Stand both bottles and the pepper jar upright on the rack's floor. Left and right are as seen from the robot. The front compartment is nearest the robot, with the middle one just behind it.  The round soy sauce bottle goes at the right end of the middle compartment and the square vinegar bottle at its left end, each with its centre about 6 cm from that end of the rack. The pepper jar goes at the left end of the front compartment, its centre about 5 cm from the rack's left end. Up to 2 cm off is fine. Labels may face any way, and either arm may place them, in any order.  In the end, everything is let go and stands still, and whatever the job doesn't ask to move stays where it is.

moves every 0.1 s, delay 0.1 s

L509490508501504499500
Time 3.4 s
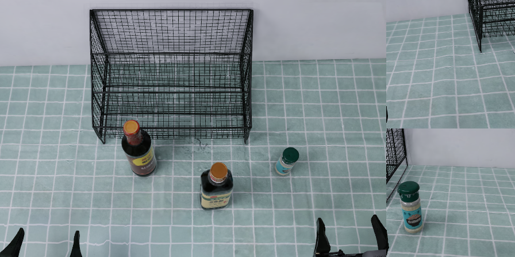C568 R573716289496525597600494506100 L428721283499537593599510497100

L518481516501509499500
L525471523504511498492
L528464526506511497492
L528465527506510496491
L529468527506509496495
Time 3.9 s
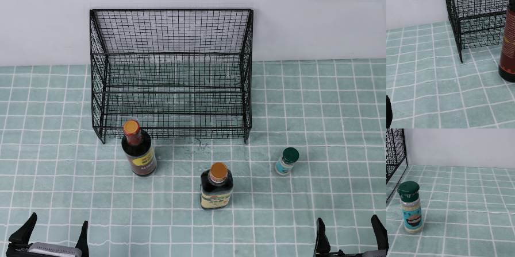C568 R573716289496525597600494506100 L434717289509538592599510486093

L529471527505508496494
L530473528505508496495
L531475528505507496493
L531477529505507496495
L531480530505506495494
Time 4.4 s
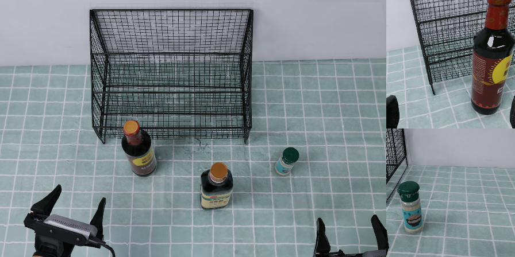C568 R573716289496525597600494506100 L447708300524535591596506473081

L531482529505506495500
L523486520504504496500
L521488518504504496495
L520491518503503496495
L520491518503503496500
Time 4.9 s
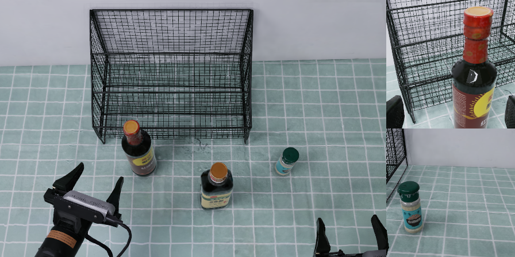C568 R573716289496525597600494506100 L456704310530532590594503467073

L517490514504503497500
L514492512503503497500
L513492510503502497500
L512492509503502497500
L511492509503501497500
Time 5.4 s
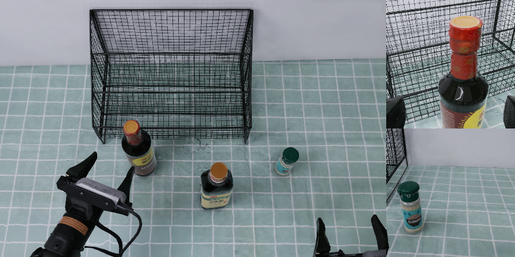C568 R573716289496525597600494506100 L461705315534531589593502464072

L510493509503501497500
L510493509503501498500
L509493508502501498500
L507493506502501498500
L505493504502501498500
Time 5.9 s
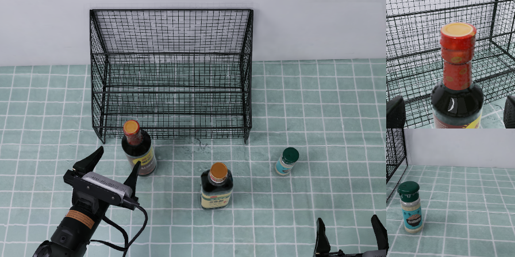C568 R573716289496525597600494506100 L464705317535530589593502463072

L504494503502501498500
L503493503502500498500
L503493503502500498500
L502493503502500498500
L502495502
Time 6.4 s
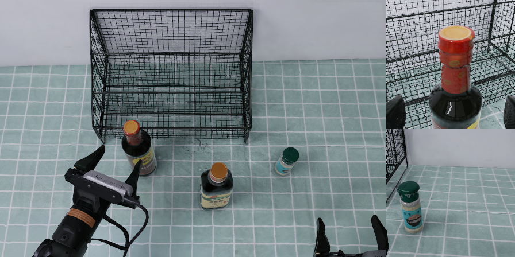C568 R573716289496525597600494506100 L464704318536529589593501463072

L502497501
hold
hold
hold
hold
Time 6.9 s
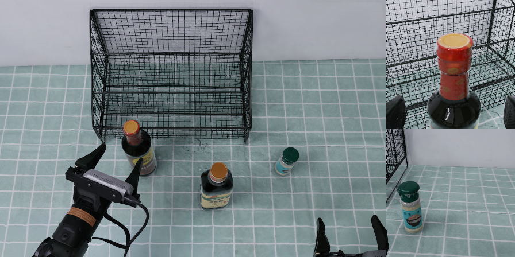C568 R573716289496525597600494506100 L465703318536528589593501462072

hold
L504503509
L508506518
L511507525
L512507528
L511507527
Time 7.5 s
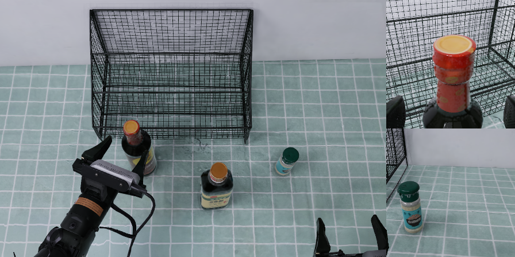C568 R573716289496525597600494506100 L468705324536528589593500463072

L510507525
L505504516502500500460
L501501508501500500460
L498499503501499500460
L498499501501499500462
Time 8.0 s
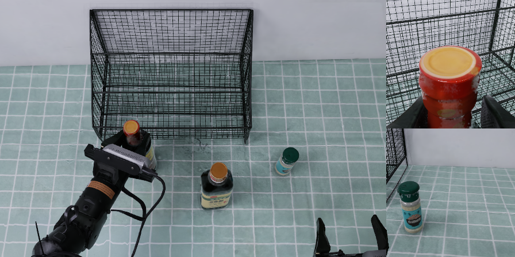C568 R573716289496525597600494506100 L471708331536528589593500462038

L498499501501500501470
L499499501501500501471
L499499500501500501471
L500480499
L500461499
L500441494
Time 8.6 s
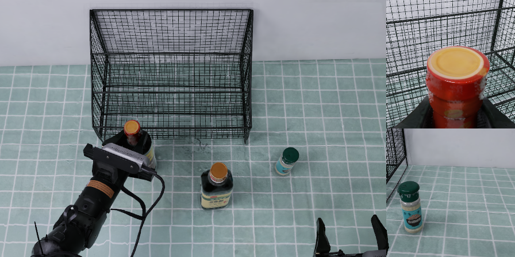C568 R573716289496525597600494506100 L471708331535530589593500463029

L500421492504501498490
L501424496509500495490
L503416497512501493490
L502427500514500493490
L502422496513500493490
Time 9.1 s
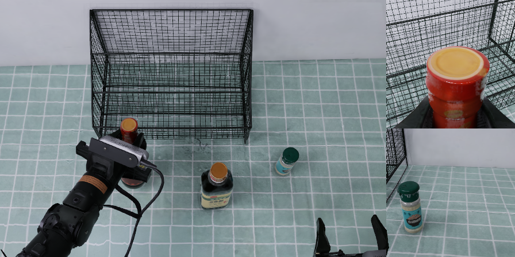C568 R573716289496525597600494506100 L470698327534542584592501462029

L501432498513500493490
L501440500513499493490
L500447503514498493490
L499451504513498493490
L499452504513498493490
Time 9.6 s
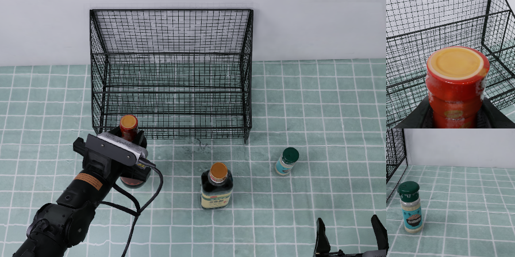C568 R573716289496525597600494506100 L471692326536542583591501459029

L499452504514497493490
L498457504513497494490
L498469503510498496490
L499483502505499498490
L500496500
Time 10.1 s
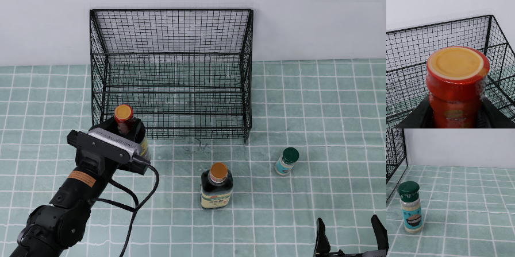C568 R573716289496525597600494506100 L471680327537530588592501461029

L501503499
L501504499
L501504499
L510496506499502500490
L518488512499503500490
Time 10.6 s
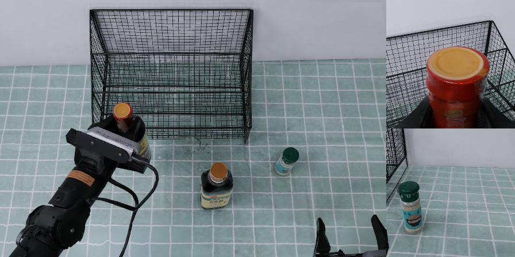C568 R573716289496525597600494506100 L471679327537529588592501461029

L526481519500504500490
L528476522501504499490
L528477523501504500490
L529479523500503500490
L529483523500503501490
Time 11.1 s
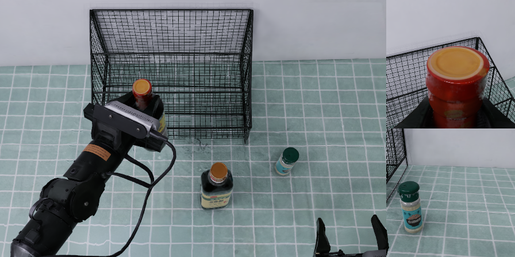C568 R573716289496525597600494506100 L480671336543527586590500456029

L529485523
L529486524499502501490
L529486525
L529486525501502499490
L529485525
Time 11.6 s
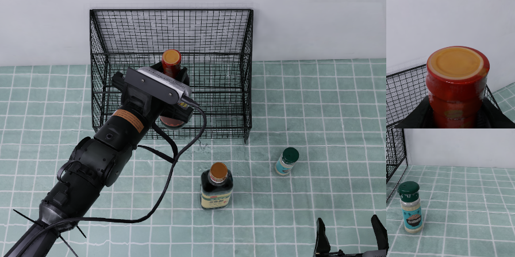C568 R573716289496525597600494506100 L491667346545530584588501453029

L529486525502502499490
L530487524501502499490
L529488524501502499490
L529488524501502499490
L528488524502502499490
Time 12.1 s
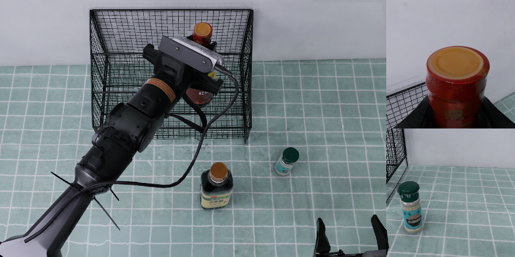C568 R573716289496525597600494506100 L504665357548530583587500450029

L528487523502502499490
L524487519502502499490
L520487515
L515492511
L511497508
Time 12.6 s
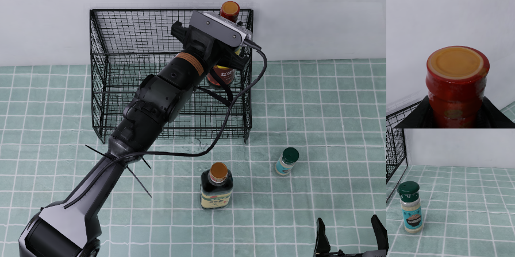C568 R573716289496525597600494506100 L516666369550530581585500448029

L506504504
L502508502
L500515501503500498490
L499521500504501498490
L499525499504501498490
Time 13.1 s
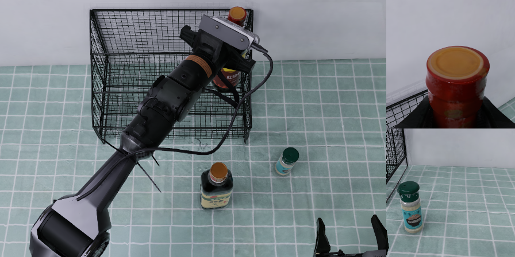C568 R573716289496525597600494506100 L520675371550532581585500447029

L498524498504500498490
L497521499503500497490
L497519499503500497490
L497515500505500497490
L497514501505499497490
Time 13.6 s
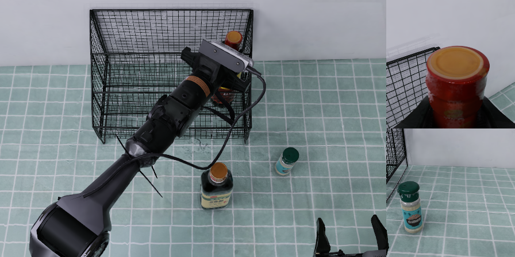C568 R573716289496525597600494506100 L519692371550533580584501446029

L497515502503499498490
L498516501
L498508500501499499529
L498507499500500500529
L498508499499500501523
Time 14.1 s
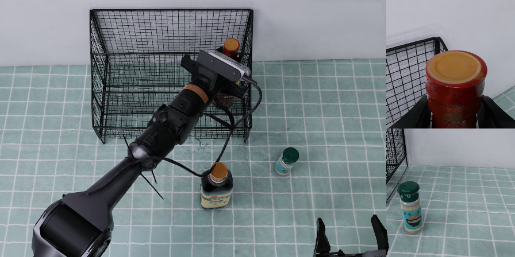C568 R573716289496525597600494506100 L519694372551524582585500447043

L497531497492500505500
L497552498487500509500
L498558498486500510500
L498554498487500509500
L493538492489500508500
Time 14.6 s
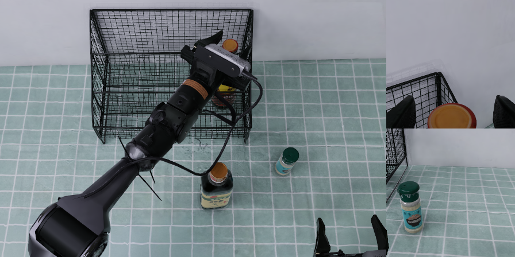C568 R573716289496525597600494506100 L520686372552517584585501447056

L490513486493500505500
L485486478497500502500
L482465473
L482462473
L483467475
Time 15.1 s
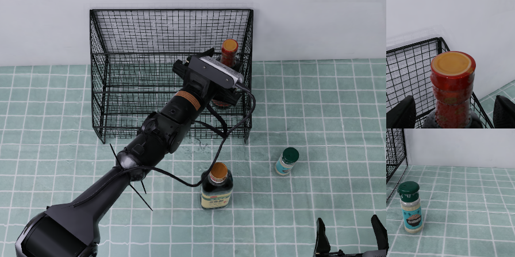C568 R573716289496525597600494506100 L516693366551529581585501447056

L490482484
L495493491
L498499496
L499501497
L499499497
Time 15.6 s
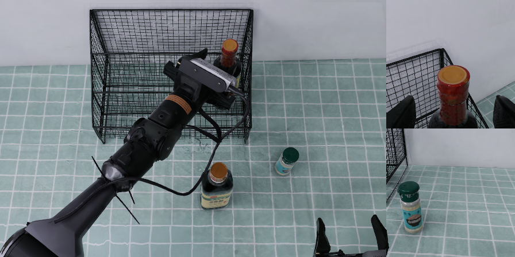C568 R573716289496525597600494506100 L512685360551528582585501447056

L500498497
L500498498
L500498498
hold
hold
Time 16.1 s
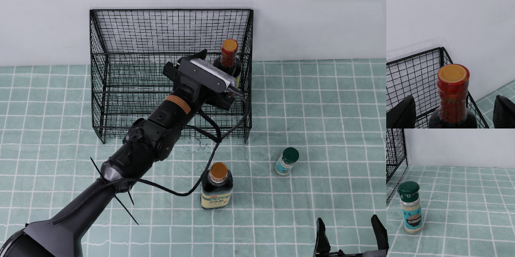C568 R573716289496525597600494506100 L512684359551528581585501447056

hold
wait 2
L499499489495501500500
L498497478492502500500
L498496467489501500500
L498495462487500499500
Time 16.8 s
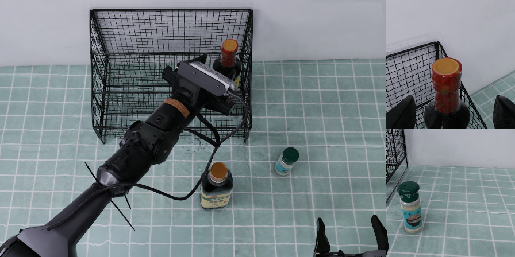C568 R573716289496525597600494506100 L511684355552533579584498446056

L497497461487498501506
L495499461488497502506
L494502462489495503500
L494504462489495503500
L494506463490493503500
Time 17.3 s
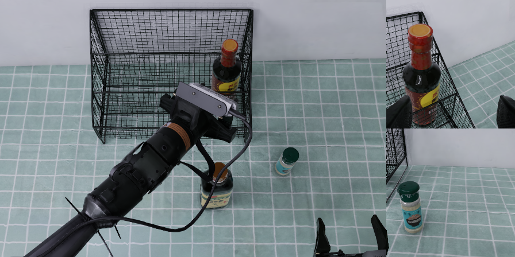C568 R573716289496525597600494506100 L511682338550546573585490449062

L494507463492492504500
L494508463493491504505
L493509464495491504505
L492511465497490504500
L492512466499490505500
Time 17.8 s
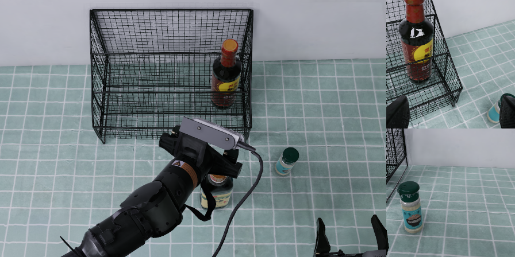C568 R573716289496525597600494506100 L510684321541556572590489458066

L493513467502490505500
L493513470504491504500
L494509481504493503500
L494507485505495502505
L495507486506496502505
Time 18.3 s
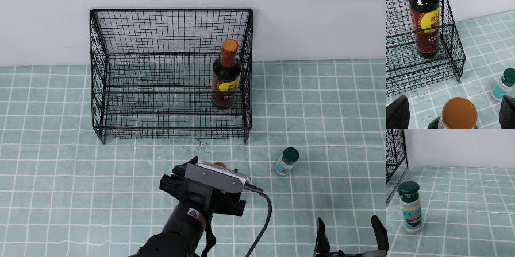C568 R573716289496525597600494506100 L509689307530557576594495467067

L496507486506496502500
L496506488506496502500
L496504492506496501500
L496503494505497501500
L497502495505498501500
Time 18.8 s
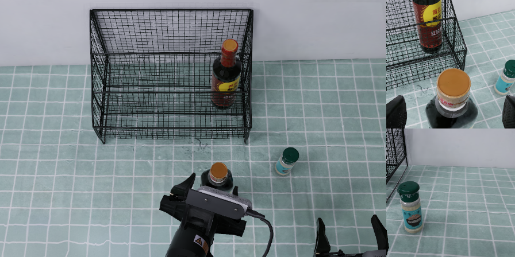C568 R573716289496525597600494506100 L508692300527553580595498469070

L497503496505498501500
L497503496505498501500
L497502496506498501500
L498501498505498501500
L499500501503498500500
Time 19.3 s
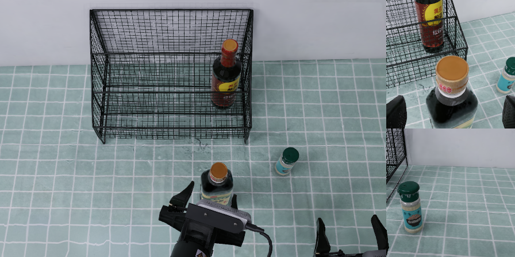C568 R573716289496525597600494506100 L508694297526550583595500469070

L499499503
L499500503
L499500503
L499500503
L499500503
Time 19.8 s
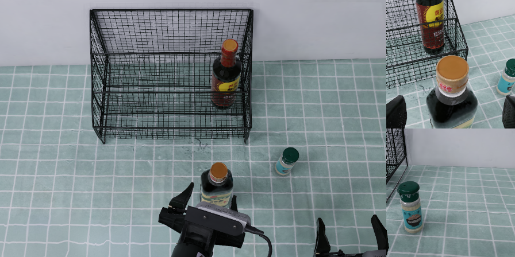C568 R573716289496525597600494506100 L508694297526549583595500470070

hold
hold
hold
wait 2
L503505509
L506510518
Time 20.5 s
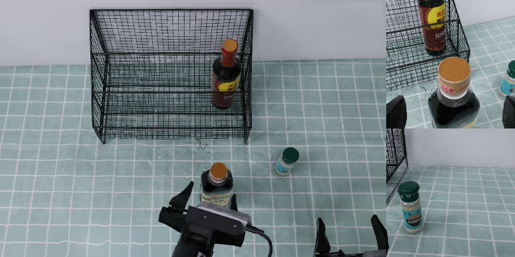C568 R573716289496525597600494506100 L508694297525548584596501471070

L510514526
L513514528
L514512526500503499500
L515509524500503498500
L512504515500503497460
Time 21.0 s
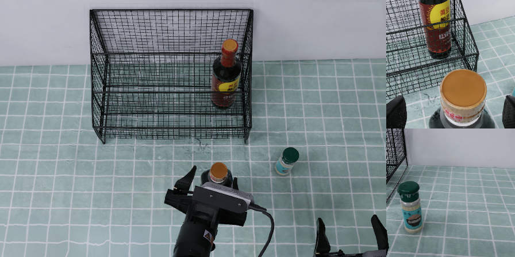C568 R573716289496525597600494506100 L509700307523548585596504472070

L509499507500502497460
L507496502500502497460
L505496501500501498463
L505496501500501498468
L504496501500501498468
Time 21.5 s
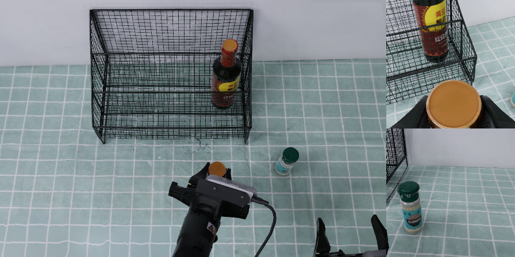C568 R573716289496525597600494506100 L511702310524548584596503471033

L504496501500501498468
L504480500500502498490
L504465500500504498490
L503454499500510498490
L501445499502516497490
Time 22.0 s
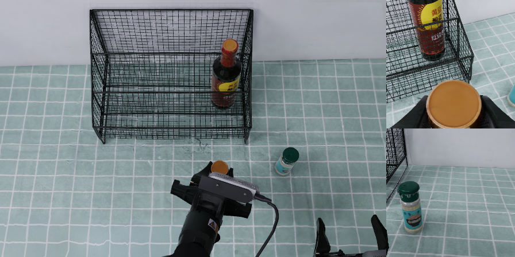C568 R573716289496525597600494506100 L512701310526551582595503468032

L500442500504520497490
L501445499504522497490
L503449497504522496490
L505451495504522495490
L506452494505520494490
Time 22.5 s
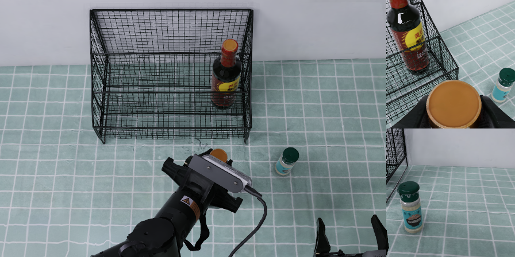C568 R573716289496525597600494506100 L511689312543554572585503447032

L507452494505519493490
L507452494506518492490
L507450495506517491490
L507454495507512491490
L506458496508507491490
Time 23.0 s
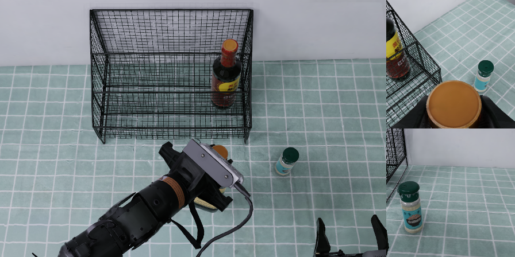C568 R573716289496525597600494506100 L511684311556558560573502431032

L504463497508503491490
L503466498507502491490
L503466498507502491490
L503466498507501491490
L503469499506501492490
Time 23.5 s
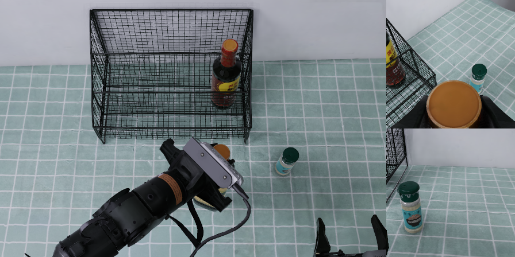C568 R573716289496525597600494506100 L512681310560556557569501427032

L503477500505500494490
L503487500503500496490
L501497500
hold
L500502500
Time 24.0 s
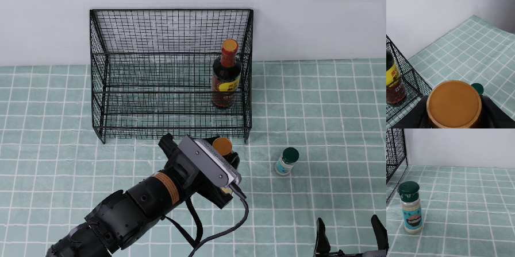C568 R573716289496525597600494506100 L513673310563548561569501427032

L500502500
L492499509499497501490
L485496519499494501490
L477492527499491500490
L474491531500489501490
L473492532499489501490
L474493532498489501490
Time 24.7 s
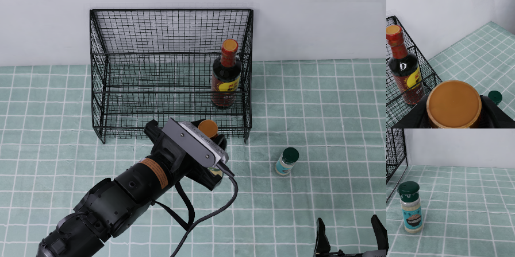C568 R573716289496525597600494506100 L507670317559547566574500433032

L473494533498489501490
L473495532498489502490
L473494532499490502490
L473494532498490501490
L472494532498490501490
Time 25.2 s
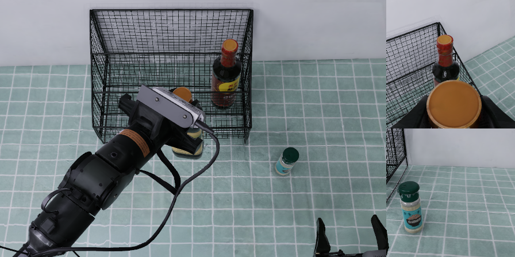C568 R573716289496525597600494506100 L496665330548547574584501445032

L472494532498490501490
L473495531498490501490
L473496531498490501490
L473496531498490501490
L472496532498490500490
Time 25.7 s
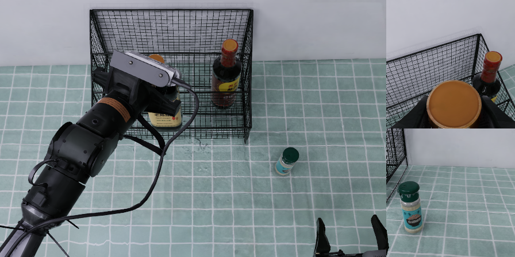C568 R573716289496525597600494506100 L483661344536547581591501459032

L471497532498491501490
L470498532499491501490
L471499532499491501490
L472499531498492501490
L472499531498492500490
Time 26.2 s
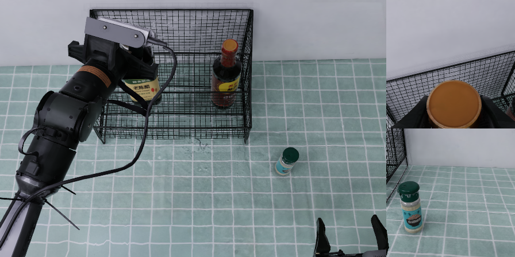C568 R573716289496525597600494506100 L473658356526546585595501470032

L471499530498492500490
L475500526498493500490
L478501523498494501490
L483507518498496501490
L485512515499496500490
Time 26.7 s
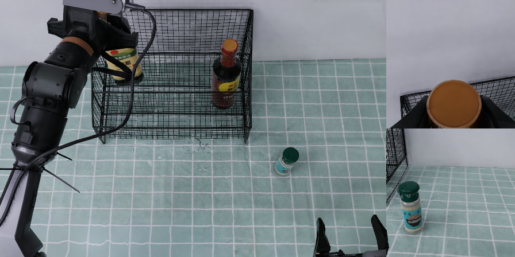C568 R573716289496525597600494506100 L462657368517547587598501481032

L489519510
L493524507
L496532504
L497537501
L497537500
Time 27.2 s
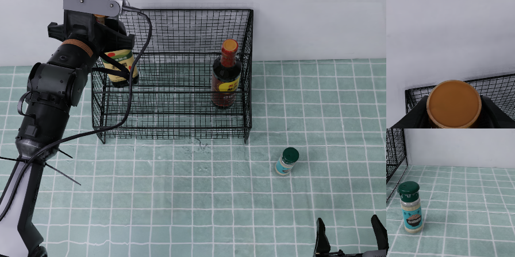C568 R573716289496525597600494506100 L459667372514548586599501483032

L497536501
L497535501
L498535500
L498531500
L499528500
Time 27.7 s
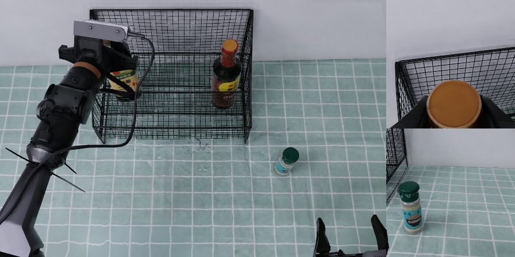C568 R573716289496525597600494506100 L459683372514549586599500484032

L499525500500500500490
L499524500
L499517500498500500528
L499511500498500500528
L498509499498500501523
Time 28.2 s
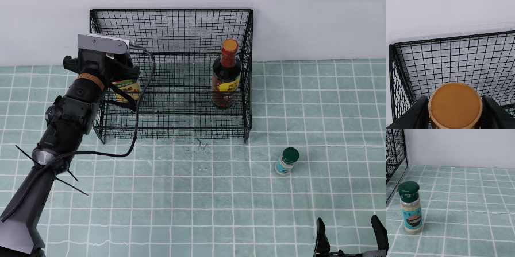C568 R573716289496525597600494506100 L459690372515545588599500484046

L497522497494499502500
L496532496490499503500
L495535496489499503500
L495534495489499503500
L495520486491499503500
